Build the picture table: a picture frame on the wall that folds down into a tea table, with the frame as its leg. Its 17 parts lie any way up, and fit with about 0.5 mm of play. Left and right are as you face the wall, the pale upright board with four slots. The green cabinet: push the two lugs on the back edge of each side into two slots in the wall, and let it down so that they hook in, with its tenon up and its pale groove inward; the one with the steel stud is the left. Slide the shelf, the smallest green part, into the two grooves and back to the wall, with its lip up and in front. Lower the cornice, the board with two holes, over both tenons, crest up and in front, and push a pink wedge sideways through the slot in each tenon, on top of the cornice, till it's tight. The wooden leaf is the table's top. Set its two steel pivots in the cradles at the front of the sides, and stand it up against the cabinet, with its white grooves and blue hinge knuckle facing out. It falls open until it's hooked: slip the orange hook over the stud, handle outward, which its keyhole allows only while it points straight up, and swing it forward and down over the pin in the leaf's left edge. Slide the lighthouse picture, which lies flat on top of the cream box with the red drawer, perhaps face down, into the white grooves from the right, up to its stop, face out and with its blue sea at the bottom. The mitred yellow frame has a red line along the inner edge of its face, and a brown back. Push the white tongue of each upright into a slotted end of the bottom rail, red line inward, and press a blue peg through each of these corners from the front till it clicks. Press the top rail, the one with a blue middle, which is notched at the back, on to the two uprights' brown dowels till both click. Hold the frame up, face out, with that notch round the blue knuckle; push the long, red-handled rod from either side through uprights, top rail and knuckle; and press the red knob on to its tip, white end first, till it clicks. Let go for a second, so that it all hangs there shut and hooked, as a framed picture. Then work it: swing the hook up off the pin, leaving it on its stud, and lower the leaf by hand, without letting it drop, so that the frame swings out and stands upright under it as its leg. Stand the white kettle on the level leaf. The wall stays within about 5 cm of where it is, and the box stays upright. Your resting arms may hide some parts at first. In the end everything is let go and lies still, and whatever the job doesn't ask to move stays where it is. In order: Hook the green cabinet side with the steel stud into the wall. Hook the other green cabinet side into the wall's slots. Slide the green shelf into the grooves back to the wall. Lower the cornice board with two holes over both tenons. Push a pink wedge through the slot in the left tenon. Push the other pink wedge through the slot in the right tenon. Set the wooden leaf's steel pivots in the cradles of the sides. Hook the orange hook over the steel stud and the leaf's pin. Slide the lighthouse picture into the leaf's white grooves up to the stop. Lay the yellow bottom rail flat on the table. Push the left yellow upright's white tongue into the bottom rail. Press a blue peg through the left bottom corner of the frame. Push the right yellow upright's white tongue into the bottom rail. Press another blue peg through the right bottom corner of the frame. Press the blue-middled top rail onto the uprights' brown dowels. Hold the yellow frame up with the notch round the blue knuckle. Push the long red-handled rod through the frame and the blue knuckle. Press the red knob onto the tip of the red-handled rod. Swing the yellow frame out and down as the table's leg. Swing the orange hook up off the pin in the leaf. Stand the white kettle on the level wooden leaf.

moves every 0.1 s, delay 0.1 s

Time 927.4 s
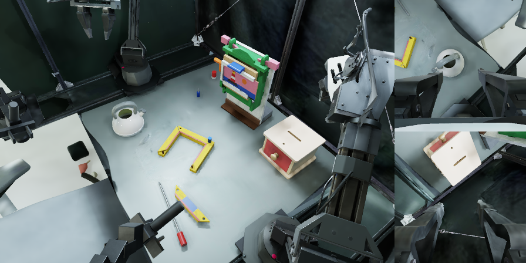C549 R574606360518587546491455589041 L418608444491588453598499481048

R503510507496499501500
R502511508495499502500
R502511507496500502500
R502511507496500502500
R502510508496499502500
R503510508496500502500
R503510508496499502500
R503510508496500502500
R503511507495500502500
